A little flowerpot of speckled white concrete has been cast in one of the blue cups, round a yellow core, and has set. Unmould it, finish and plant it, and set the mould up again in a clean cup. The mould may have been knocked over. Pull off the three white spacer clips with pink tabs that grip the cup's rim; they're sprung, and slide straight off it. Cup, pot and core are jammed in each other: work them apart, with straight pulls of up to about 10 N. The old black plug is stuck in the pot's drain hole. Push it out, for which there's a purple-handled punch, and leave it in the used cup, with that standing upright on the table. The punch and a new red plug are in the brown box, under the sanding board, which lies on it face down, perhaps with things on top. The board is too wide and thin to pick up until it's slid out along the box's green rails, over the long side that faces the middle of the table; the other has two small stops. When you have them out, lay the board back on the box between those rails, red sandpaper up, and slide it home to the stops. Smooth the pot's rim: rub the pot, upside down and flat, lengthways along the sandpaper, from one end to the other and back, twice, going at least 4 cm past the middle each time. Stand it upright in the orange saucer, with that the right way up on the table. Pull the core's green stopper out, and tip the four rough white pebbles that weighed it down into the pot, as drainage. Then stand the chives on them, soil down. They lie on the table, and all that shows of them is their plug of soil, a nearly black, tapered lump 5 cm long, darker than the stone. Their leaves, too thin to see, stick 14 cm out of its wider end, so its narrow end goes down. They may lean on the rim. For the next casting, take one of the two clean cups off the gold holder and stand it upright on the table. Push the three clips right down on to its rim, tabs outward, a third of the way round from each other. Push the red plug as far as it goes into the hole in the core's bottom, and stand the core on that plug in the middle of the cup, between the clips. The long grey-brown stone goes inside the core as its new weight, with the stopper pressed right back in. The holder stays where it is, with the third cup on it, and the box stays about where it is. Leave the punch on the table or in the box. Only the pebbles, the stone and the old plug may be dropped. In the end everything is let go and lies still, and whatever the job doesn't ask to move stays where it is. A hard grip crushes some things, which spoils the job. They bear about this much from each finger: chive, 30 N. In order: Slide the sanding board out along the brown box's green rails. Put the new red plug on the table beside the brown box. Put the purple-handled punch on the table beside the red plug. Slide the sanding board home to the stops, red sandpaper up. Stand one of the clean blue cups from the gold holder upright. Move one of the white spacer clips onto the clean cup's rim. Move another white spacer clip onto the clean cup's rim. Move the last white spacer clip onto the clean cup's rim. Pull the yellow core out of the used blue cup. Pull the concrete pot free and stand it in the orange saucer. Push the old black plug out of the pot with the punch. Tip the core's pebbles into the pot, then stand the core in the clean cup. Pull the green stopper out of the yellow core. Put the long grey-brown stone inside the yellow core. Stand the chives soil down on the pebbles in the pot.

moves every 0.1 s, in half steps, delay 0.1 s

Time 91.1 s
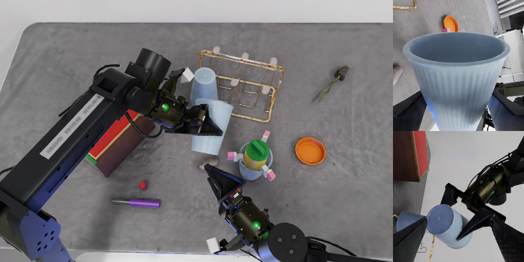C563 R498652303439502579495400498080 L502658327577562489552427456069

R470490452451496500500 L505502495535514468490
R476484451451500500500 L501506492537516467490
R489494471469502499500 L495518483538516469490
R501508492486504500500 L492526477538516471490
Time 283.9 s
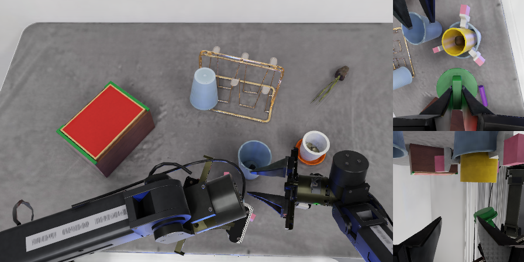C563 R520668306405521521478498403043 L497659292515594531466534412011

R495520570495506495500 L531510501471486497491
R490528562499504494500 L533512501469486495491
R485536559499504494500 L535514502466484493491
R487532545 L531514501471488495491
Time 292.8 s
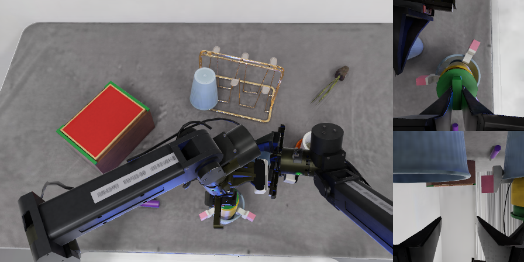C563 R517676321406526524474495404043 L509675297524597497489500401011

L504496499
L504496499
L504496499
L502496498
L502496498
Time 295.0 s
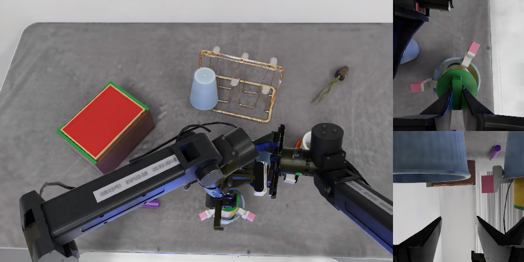C563 R517676321406526524474495404043 L510678296526596495488498401011

L486516500499498508491
L486516500498498511491
L486514500498498511491
L486512498497498509491
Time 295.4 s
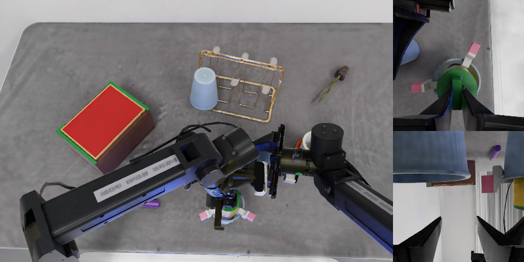C563 R517676321406526524474495404043 L511678296526596495488498401011

L486512498499498508491
L488512498499500508491
L488512498499500508491
L488510498499500508491
L488510498499500508491
L488512498499500508491
L488512498499498508491
L488510498499498508491
L488512498499500508491
L494506499499500504521
L500502500500500500521
L506498501500500498515
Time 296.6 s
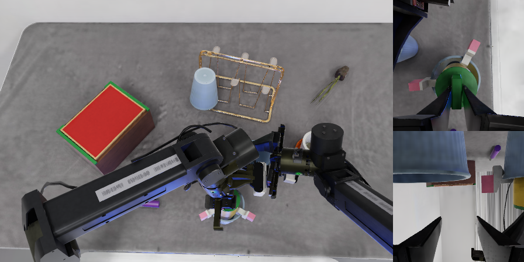C563 R517676321406526524474495404043 L509679296524597494489497401021

L509496503
L509496503
L511496504
L511496504
L511496504
L507496503
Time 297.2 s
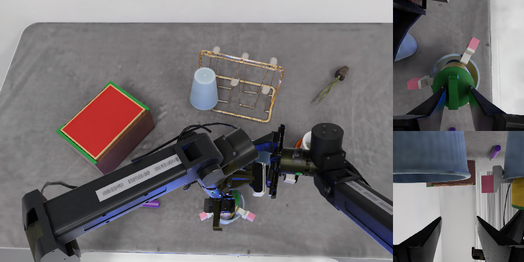C563 R517676321406526524474495404043 L509679296523597494489496401030

L507496503
L507498503
L506498501
L504498501
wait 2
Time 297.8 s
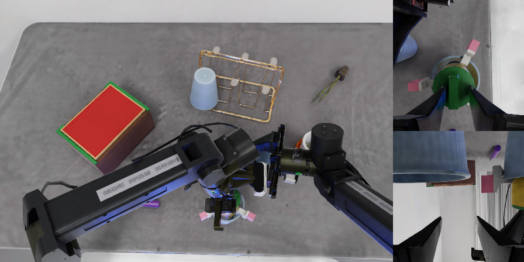C563 R517676321406526524474495404043 L510679296524597494489497401030

hold
hold
hold
R516494526513506490515 L494474501
R531488552523512480515 L488450504502500498500
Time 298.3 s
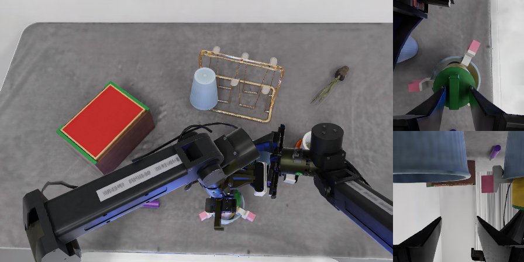C563 R517676322407526524474496404046 L510679296524597494489497401030

R527494540517512483508 L488458502
R530498536517510479500 L484456499
R540496544522510474500 L482444499
R551490552527512467500 L486456500
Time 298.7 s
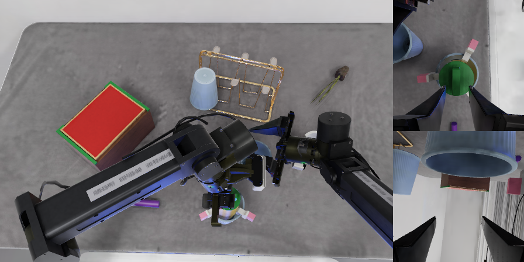C563 R524673332413534537467515407057 L508669297525597496489498401030

R553494548527512465500 L491482497
R556496543524510464500 L495496495
R558496541524508462500 L497496496
R559498537522506460500 L499496496
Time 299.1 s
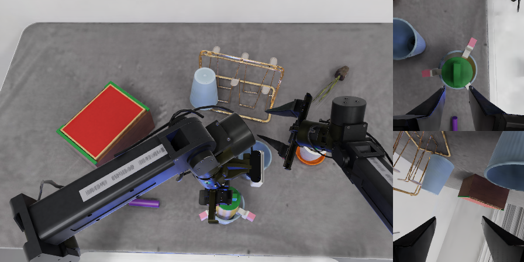C563 R534670341425545549466537414057 L507668297525597495489498401030

R560500533522506460500 L499496496
R560504531519504458500 L499496496
R560504533517504457500 L500496498
R558508535517502457500 L500496498
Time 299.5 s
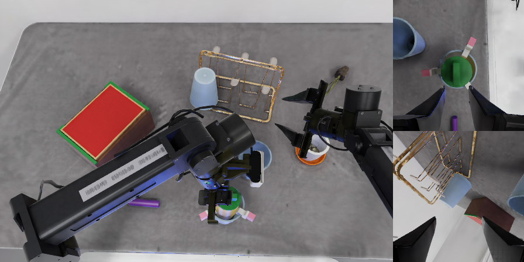C563 R545670348440555557474555420057 L507667297524597495489498401030

R558510535515500455500
R557514537513500455500
R556516541513500453500
R556520545511498454500
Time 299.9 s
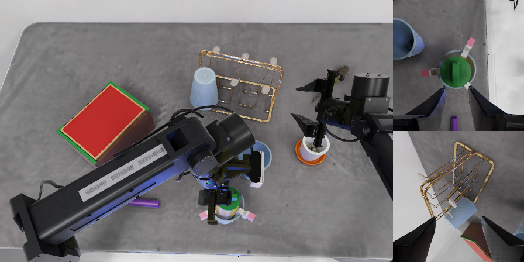C563 R554671354454563562488565425057 L507667297525597495489497401030

R557520547509498454500
R557522547506496452500
R555522548504496451500
R555526550502496451500
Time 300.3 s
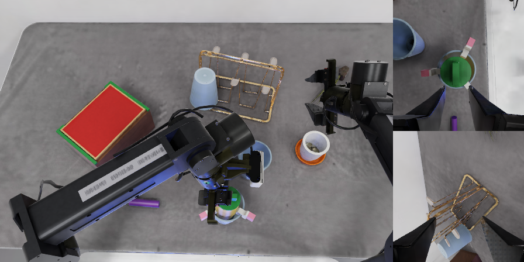C563 R565675365473571565511569429057 L507667297525597495489497401030

R555526550500494451500
R555528548498494452500
R554530546496494452500
R554532546494492452500
